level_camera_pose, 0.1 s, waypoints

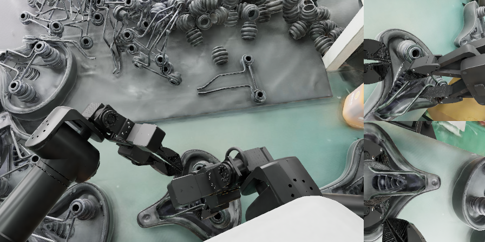R 24 804 75, -37 92 -13, -33 0 94, 48. L -8 811 147, 64 71 -30, -43 1 -90, 0. Camera 908, 0 95 32, 100 0 0
R506701269463592487467500594048 L498703287564571470457501410000

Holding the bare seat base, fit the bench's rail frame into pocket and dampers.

R506701269464592488467500594005 L498703287563571470457500410000
